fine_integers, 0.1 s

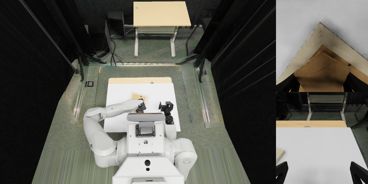R 443 -240 169, 92 -1 -38, -1 -100 0, 89. L 406 7 51, -1 1 -100, -35 94 1, 58. Camera 6 40 1399, 41 -1 -91, -1 -100 0
44343,-23952,16902,26087,-115,17473,8936,40597,686,5107,5576,-30852,-166,5836

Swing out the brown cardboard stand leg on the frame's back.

44242,-24092,16600,26083,-119,17470,8910,41612,1091,7471,5259,-29201,343,1813
